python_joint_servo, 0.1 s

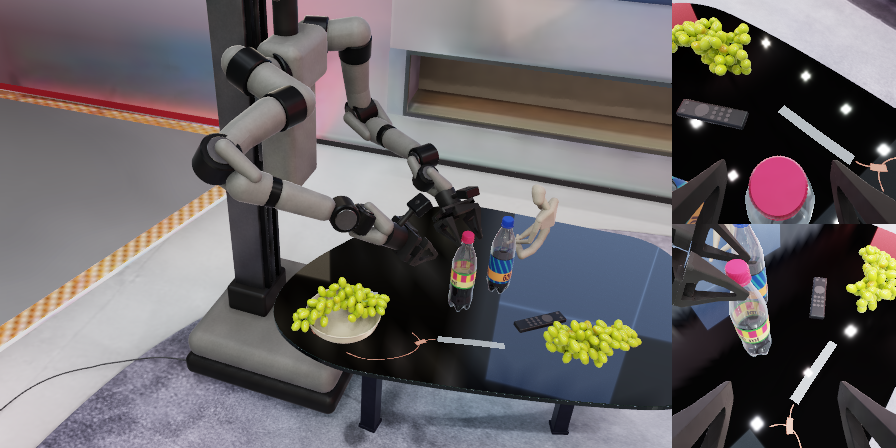R joints 16 89 -3 -133 52 8 -17, 457 -197 295, 55 62 -57, 75 -66 0, 64. L joints 1 21 -34 -111 12 38 -1, 528 -28 226, 65 -50 -57, -61 -79 0, 64. Torso joints 440. Base. Camera 745 -1478 1247, -30 77 -56, 93 37 0
right.servo_j([0.284, 1.552, -0.058, -2.327, 0.911, 0.139, -0.289])
right.gripper.move(0.064)
left.servo_j([0.018, 0.375, -0.595, -1.940, 0.209, 0.668, -0.020])
left.gripper.move(0.064)
torso.move(0.440)
base.move(0.000, 0.000, 0.000)

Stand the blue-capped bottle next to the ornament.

right.gripper.move(0.065)
left.servo_j([0.027, 0.393, -0.595, -1.993, 0.215, 0.685, -0.020])
left.gripper.move(0.065)
